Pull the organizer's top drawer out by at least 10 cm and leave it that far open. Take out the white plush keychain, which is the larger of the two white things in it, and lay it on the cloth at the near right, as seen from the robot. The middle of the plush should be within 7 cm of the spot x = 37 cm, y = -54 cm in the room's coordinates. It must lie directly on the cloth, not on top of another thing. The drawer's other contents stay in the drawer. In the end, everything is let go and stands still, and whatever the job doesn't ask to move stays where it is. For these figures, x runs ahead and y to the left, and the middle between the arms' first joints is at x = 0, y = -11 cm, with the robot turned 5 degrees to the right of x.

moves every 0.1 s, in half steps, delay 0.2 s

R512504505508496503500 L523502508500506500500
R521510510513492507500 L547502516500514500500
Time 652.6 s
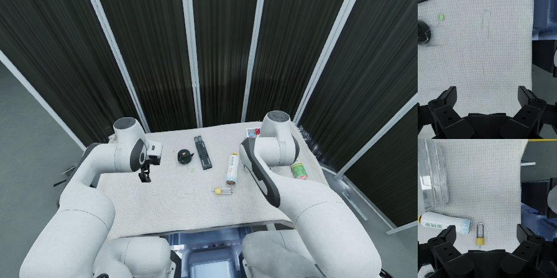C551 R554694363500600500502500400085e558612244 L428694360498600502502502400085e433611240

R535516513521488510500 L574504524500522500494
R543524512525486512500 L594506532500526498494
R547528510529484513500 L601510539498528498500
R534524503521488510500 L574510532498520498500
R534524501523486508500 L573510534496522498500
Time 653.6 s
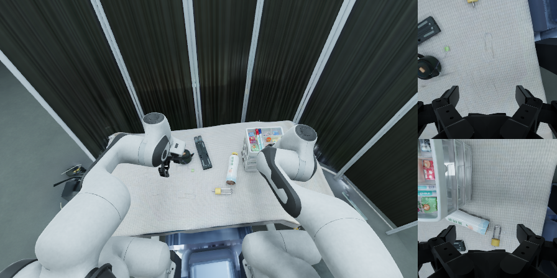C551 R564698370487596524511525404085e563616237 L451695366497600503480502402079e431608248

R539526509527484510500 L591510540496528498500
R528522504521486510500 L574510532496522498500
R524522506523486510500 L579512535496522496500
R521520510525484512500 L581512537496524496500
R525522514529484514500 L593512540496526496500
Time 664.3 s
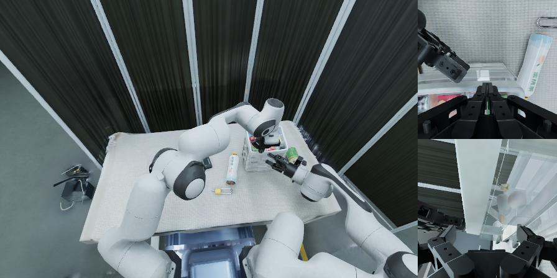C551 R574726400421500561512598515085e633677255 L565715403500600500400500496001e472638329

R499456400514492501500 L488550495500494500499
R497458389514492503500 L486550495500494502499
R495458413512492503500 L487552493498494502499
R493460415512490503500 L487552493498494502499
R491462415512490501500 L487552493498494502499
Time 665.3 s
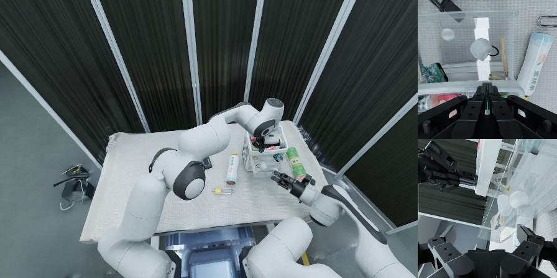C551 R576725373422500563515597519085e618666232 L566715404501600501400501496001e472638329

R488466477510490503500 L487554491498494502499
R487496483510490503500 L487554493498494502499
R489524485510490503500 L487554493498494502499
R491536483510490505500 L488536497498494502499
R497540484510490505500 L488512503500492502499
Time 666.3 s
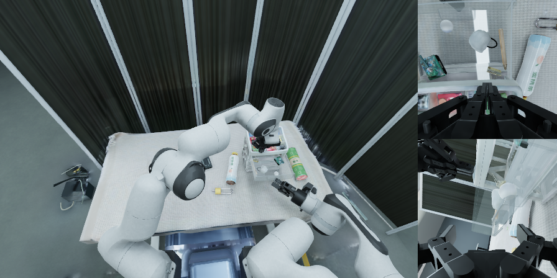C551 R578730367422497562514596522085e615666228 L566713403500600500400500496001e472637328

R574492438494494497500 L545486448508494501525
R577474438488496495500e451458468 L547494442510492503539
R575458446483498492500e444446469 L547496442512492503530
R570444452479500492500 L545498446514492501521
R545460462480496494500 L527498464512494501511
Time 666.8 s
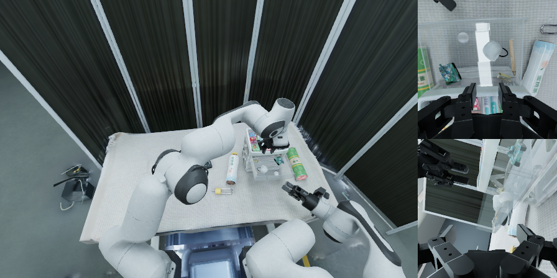C551 R590727361424497564515596522085e610663224 L573708396500600503400500497037e475637325

R543458464478496494500 L509498483508494499500
R543454468478498496500 L496500498506492499500
R553442466476502496500 L489500507504492498500
R543454472480500498500 L489502507504492498500
R549452468480502498500 L492502503504492496500
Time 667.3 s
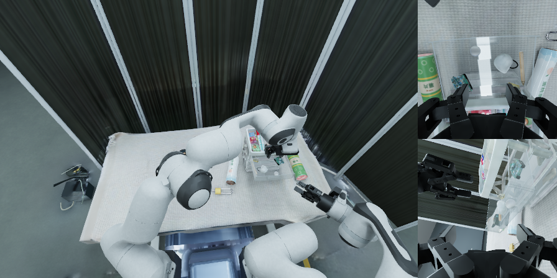C551 R600718356426507567520597512085e600654220 L579708389498600507400499497053e478636322

R553448468478502498500 L492502501504494498500
R561438467478504496500 L492502497
R549450472482502498500 L494500496
R551448470480502498500 L498500496
R553446468478502498500
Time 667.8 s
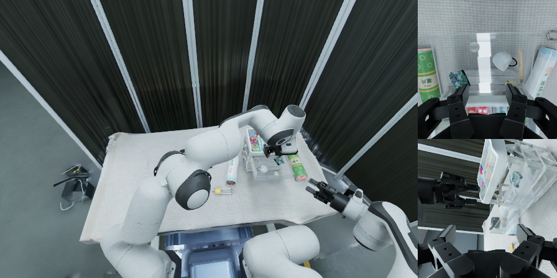C551 R610708352430515570524597502085e592646219 L578708390499600509400499494053e477635322

R557440467478504498500e467464509
R549448470480502498500e473470508
R543454472482502498500
R536460475484500501500
R534464477484500501500
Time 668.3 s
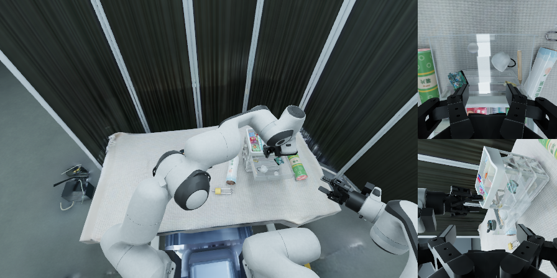C551 R619699349434524572526596492085e586641219 L577708390499600509400499493053e476634321

R532468477486500501500
R528472478486500501500
R524476480488498501500
R520478480488498501500
R518478481488498501500
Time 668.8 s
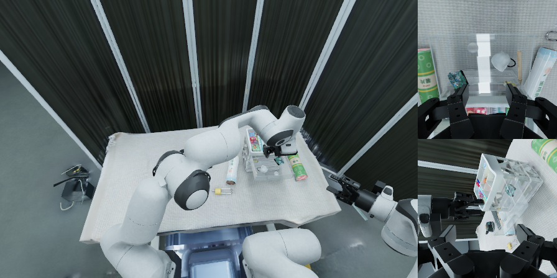C551 R624693347437529572527595486085e583638220 L577708390499600509400499493053e476634321

R518478481488498501500
R518478481490498501500
R516482481490498501500
R511488483492498501500
R507490485492498503500
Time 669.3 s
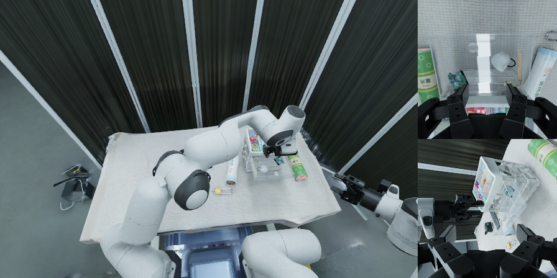C551 R626691346438531572528595484085e583637221 L577708390499600509400499493053e476634321

R505492484494496503500
R503492486494496503500
R505492486494496503500
R507494489494498501500
R505496492
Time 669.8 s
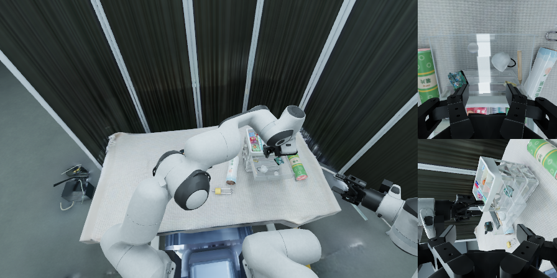C551 R627690345437531571527595483085e582636221 L577708390499600509400499493053e476634321

R502500496
hold
hold
hold
hold
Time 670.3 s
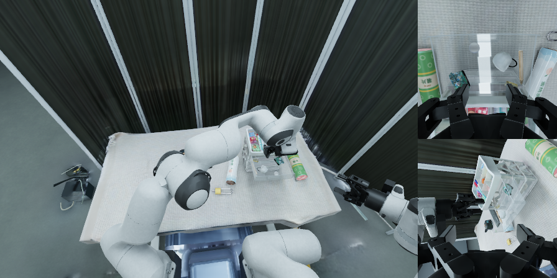C551 R627689344437533570527594481085e582635222 L578708390499600509400500493053e476635321

hold
L494504497500492502500
L492508495500484502500
L489514491500470504500
L485520487499458506500
L481524484499450508500
L478526480499446510500
L476524480501444510500
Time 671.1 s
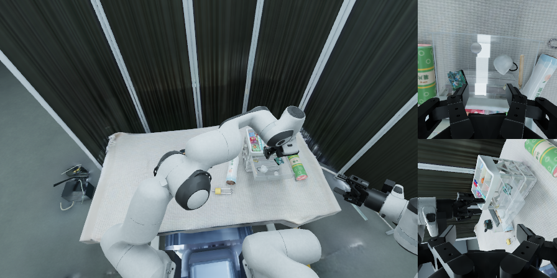C551 R627690344437533570527594480085e582635222 L578710389498600508402499479053e477635321

L474524480501444512500
L473526482501444512500
L471528482501444512500
L471540484501446510500
L469552485501446510500
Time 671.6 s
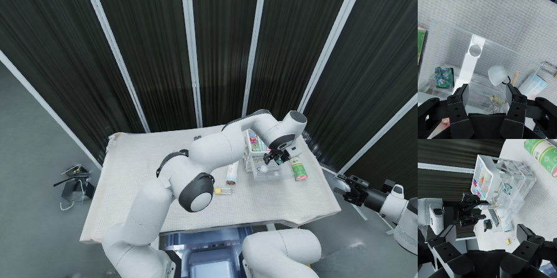C551 R627690344437533570528594480085e582635222 L576714386492600505412495452053e479636321

L469562487501460510500
L471562491501472508500
L476556494502482504500
L482542498504488502500
L484534501504490500500
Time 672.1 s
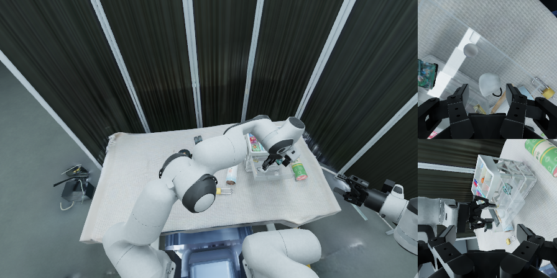C551 R627689344437533570528594481085e582635222 L573724384486599502426491433053e481638321

L484526501504492500500
L484524501504494500500
L484524501504494500500
L486522501504494500500
L486522501504494500500
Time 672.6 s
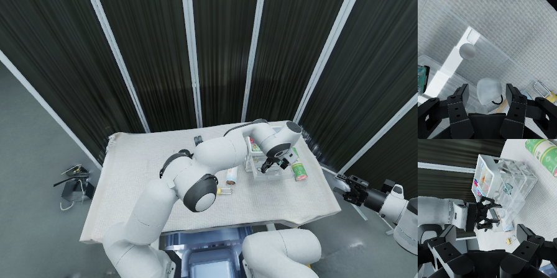C551 R627689344436533570528594481085e582635222 L572730384486599501427491432053e481639322

L486522501504494500500
L486518501504494500500
L486512501504492502500
L486508503504492502500
L488504503504494500500
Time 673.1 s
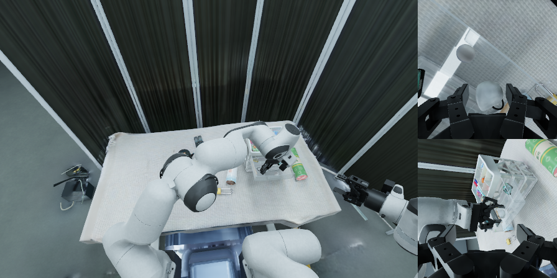C551 R627689344437533570528594481085e582635222 L571733384486599501427491432053e481640322

L488504503504494500500
L488502503504494500500
L488502501504494502500
L488500499
L492496497
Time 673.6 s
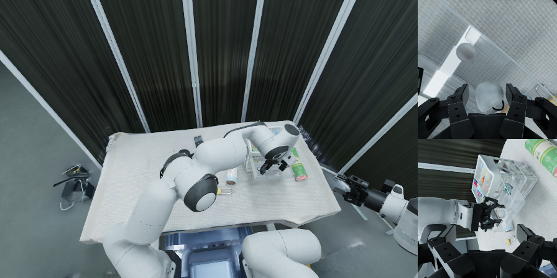C551 R627690344437533570528594481085e582635222 L571734384486599501429491431053e481640322

L494494497
L496492498
L498494500
hold
hold
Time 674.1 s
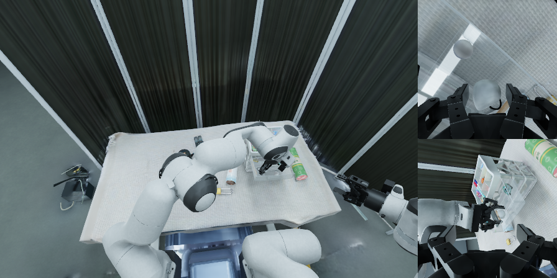C551 R627690344437533570528594481085e582635222 L570734384486599502430491429053e481639321

hold
L500504502
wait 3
L502502500500500498460
L502502500500500498460
L502502500500500500460
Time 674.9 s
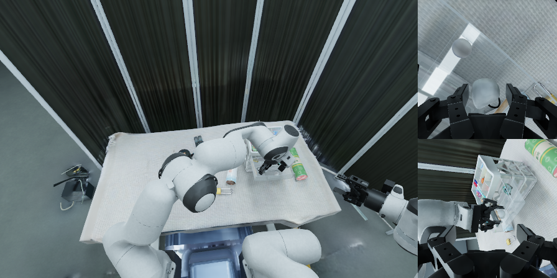C551 R627690344437533570528594481085e582635222 L569733384485599503430491430051e480638321

L500500500500500500461
L500500500500500500471
L500500500500500500476
L500500500500500500476
L500500500500500500476
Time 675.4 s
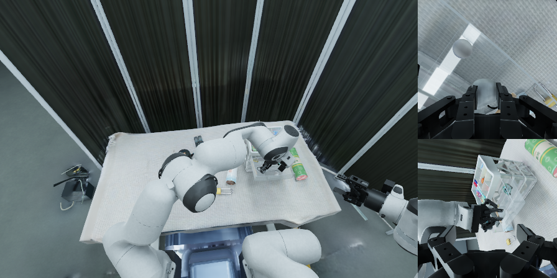C551 R627690344437533570528594481085e582635222 L570734384485599503429492430024e480638321

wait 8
L502486500
L504474500
L508442499
L512414497
L512378495
L513354493
L516384473502508504490
L522424456506514504490
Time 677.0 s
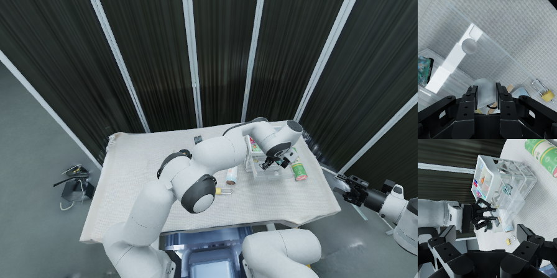C551 R627690344437533570528594481085e582635222 L571723385486599504430493429023e480636319

L528466430511524509490
L529490414517530511490
L523498416517530513490
L521494415521530512490
L521490417523530510490
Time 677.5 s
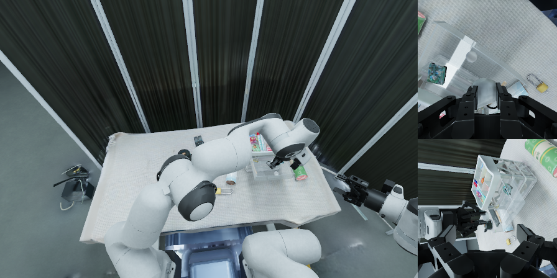C551 R627690344437533570528594481085e582635222 L577711376484598513423496436023e481632313

L516488429521526508490
L518496427525528508490
L520506427527530508490
L513510445522524506490
L514532455521526508490
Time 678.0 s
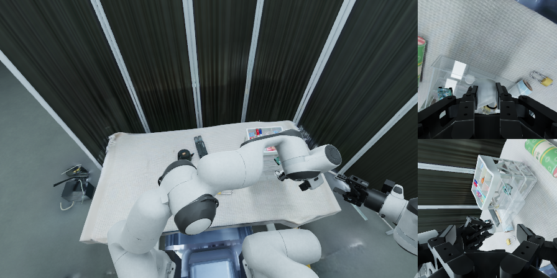C551 R627690344437533570528594481085e582635222 L584711360483593533412500453023e483628304

L515550469523528508490
L511550483521522508490
L508566495518520506490
L511578509516518505490
L512588521516518505490
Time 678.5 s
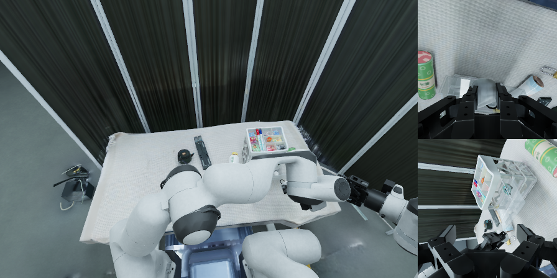C551 R627690344437533570528594481085e582635222 L588718352485587547405501467023e485628300

L508570523512512505490
L510574525512510503490
L512574527512512503490
L514582529514514503490
L510566523510510503490
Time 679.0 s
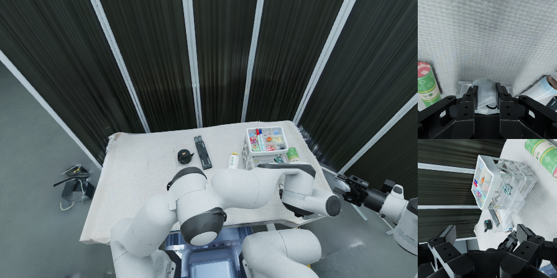C551 R627690344437533570528594481085e582635222 L589732354488582555403501478023e488632301

L507568531510506503490
L507568541508506503490
L508574551508506501490
L508558545506504501490
L508560549
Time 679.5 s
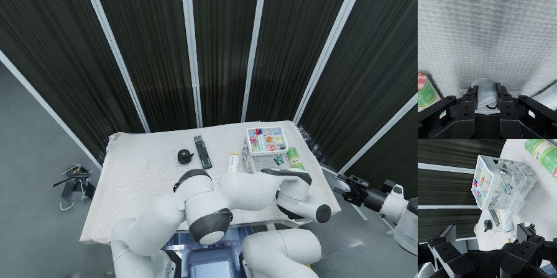C551 R627690344437533570528594481085e582635222 L589745358490579560401499484023e492638302

L512554551
L514550553
L514546553
L512540549
L515528539
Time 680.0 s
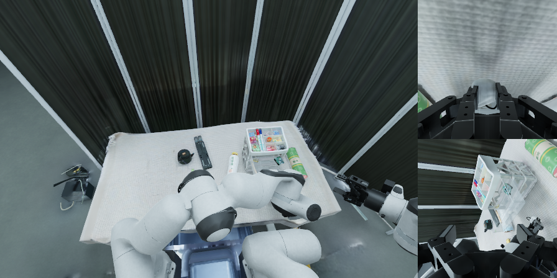C551 R627690344437533570528594481085e582635222 L588757365490578562401499486022e495644305

L515522535
L515518533
L513518531
L511518531
L511518531
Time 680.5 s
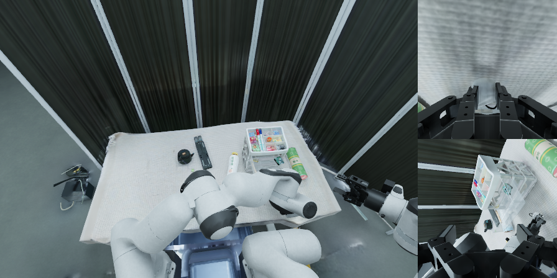C551 R627690344437533570528594481085e582635222 L588761369490578562401499486022e497648307

L511518531
L511518533
L512514529
L512510525
L512506521
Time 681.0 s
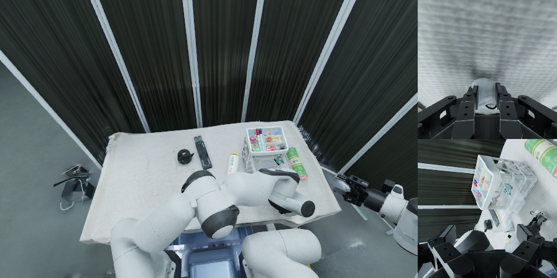C551 R627690344437533570528594481085e582635222 L587764371490578562401499486022e497650308

L512502519
L511502517
L507502513
L503502506
hold
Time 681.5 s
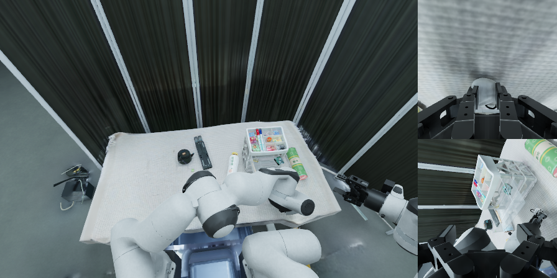C551 R627690344437533570528594481085e582635222 L589764373491578562401500485022e498651309

hold
hold
hold
hold
L500498498500500500540
L500498498500500500540
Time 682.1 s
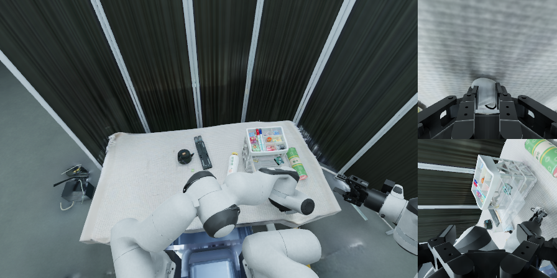C551 R627690344437533570528594481085e582635222 L589765374491578562401500485022e498652309

L498498498500500500540
L500496498500500500530
L501492492500500500521
L501486488500500500512
L502464472
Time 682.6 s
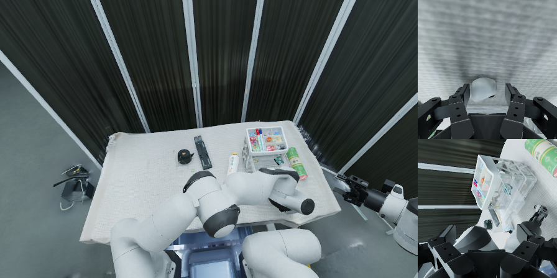C551 R627690344437533570528594481085e582635222 L589765374491578562401500485055e498652309

L504444456
L501422442
L494408431
L483412434499496506500
L475422442499496508500
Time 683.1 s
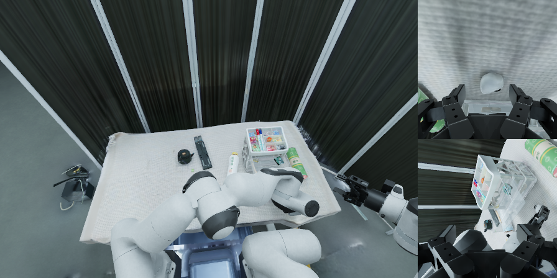C551 R627690344437533570528594481085e582635222 L594757368494577563401503487062e497649306

L469450459497496508500
L466474475497496508500
L465492485495496508500
L467500489495496508500
L469500491495496508500
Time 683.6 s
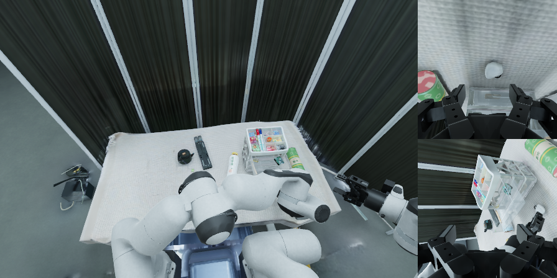C551 R627690344437533570528594481085e582635222 L595747362494577564401503487062e495642303

L471498491497496506500
L476496494497496506500
L482494494
L490494497
L496496498
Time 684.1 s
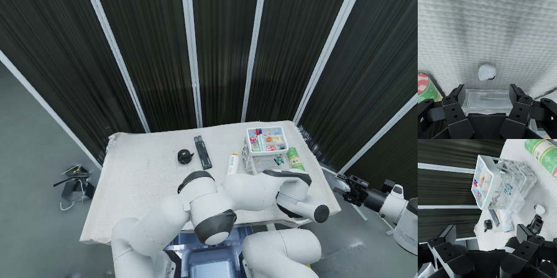C551 R627690344437533570528594481085e582635222 L591748361490578562401500485062e495641302

hold
hold
L502504500
L504504500
L504502500
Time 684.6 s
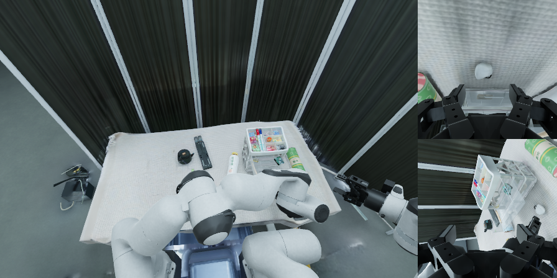C551 R627690344437533570528594481085e582635222 L590747361490578562401499485062e494640302

L504502500
L504502500
L504502500
L504502502
L504502502
L504502502
L504502502
L504502500
L504502500
L504502500
L504502502
L504502502
L504502502
L504502502
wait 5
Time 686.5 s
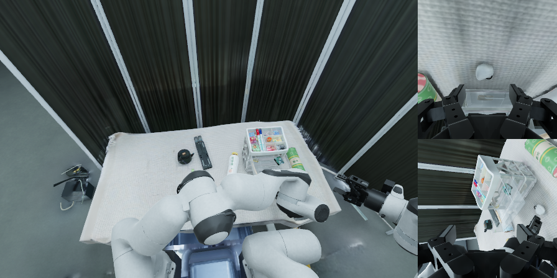C551 R627690344437533570528594481085e582635222 L591747361490578562401499485062e494641302

hold
hold
hold
hold
hold
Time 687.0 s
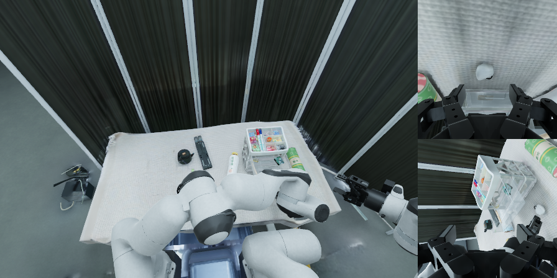C551 R627690344437533570528594481085e582635222 L591747361490578562401500485062e494641303

done
